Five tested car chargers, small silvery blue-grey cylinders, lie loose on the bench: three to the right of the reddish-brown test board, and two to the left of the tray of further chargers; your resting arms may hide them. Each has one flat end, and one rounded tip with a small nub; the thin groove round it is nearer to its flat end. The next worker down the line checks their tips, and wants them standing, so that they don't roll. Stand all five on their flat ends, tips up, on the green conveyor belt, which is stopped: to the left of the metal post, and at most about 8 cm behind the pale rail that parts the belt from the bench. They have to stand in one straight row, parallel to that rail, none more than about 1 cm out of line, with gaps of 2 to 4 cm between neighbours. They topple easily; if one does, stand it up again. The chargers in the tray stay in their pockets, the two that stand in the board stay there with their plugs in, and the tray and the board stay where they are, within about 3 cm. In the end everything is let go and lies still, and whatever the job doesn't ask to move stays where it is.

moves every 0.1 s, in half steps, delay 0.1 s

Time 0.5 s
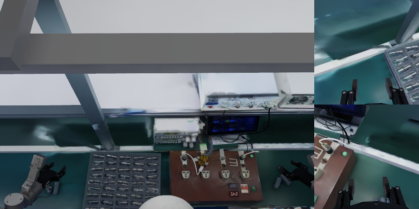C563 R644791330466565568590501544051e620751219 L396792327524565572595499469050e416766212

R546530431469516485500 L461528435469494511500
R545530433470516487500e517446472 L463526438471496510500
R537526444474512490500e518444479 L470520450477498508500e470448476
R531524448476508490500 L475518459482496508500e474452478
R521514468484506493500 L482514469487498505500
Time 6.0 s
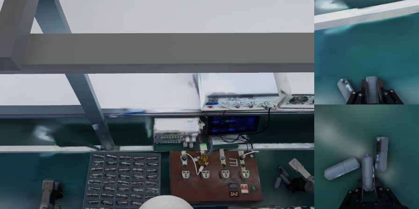C563 R663837320481593531579496561021e631740242 L382835315493563577599514497020e433771204

R500466500 L500464500
R501458497 L498454501
R502466496 L498462501
R504480495 L500476500
R501492497 L500488500
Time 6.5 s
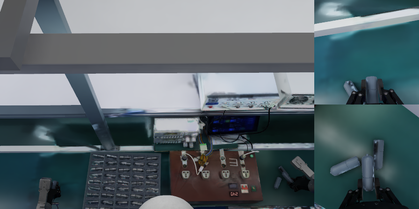C563 R663829320481593531579496561021e633735240 L382827315493563577599514498020e433769202

L500494500
hold
hold
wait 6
R500488500 L499492503499502503490
R497478499501500502490 L499482503497506506490
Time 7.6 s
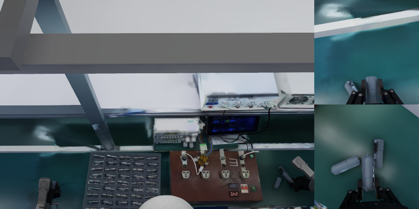C563 R663828320481593531579496561021e633733239 L382826315493563577599514497021e432768201

R490464494505498504490 L495480512494516517490
R480456486506496506490 L491480521492524527490
R459450473509492508490 L490486535490534535490
R435446463512490514490 L488494544488540539490
R408452451515490519490 L484502548487542542490
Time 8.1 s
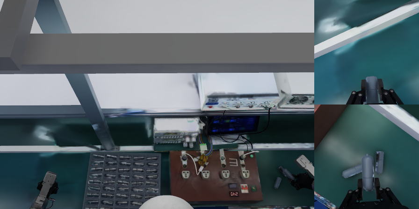C563 R656815320474588539577495564021e633728230 L380821320494567574590535476021e422764203

R391450454519490521490 L483504551488542544490
R378456459519488521490 L483506551488542544490
R372462464520488519490e459506420 L483506551488542544490
R366468470517488518490e462498429 L481506552486542545490
R367476467513486515490 L481506552486542545490
